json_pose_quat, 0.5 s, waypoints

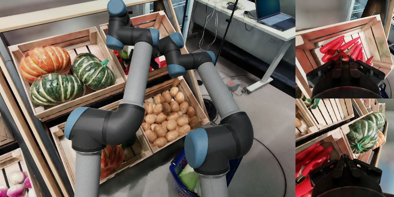R 721 309 897, 10 84 -53, -34 53 78, 1. L 874 321 963, 64 -4 -76, 9 -99 13, 16. Camera -70 142 1459, 69 6 -73, 8 -100 0
{"right": {"position": [0.721, 0.309, 0.897], "rotation": [0.126, -0.130, 0.864, 0.470], "gripper": 0.001}, "left": {"position": [0.874, 0.321, 0.963], "rotation": [0.043, 0.937, 0.066, 0.341], "gripper": 0.016}}

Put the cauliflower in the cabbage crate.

{"right": {"position": [0.717, 0.292, 0.916], "rotation": [0.140, -0.137, 0.859, 0.474], "gripper": 0.000}, "left": {"position": [0.864, 0.312, 0.971], "rotation": [0.039, 0.937, 0.072, 0.340]}}
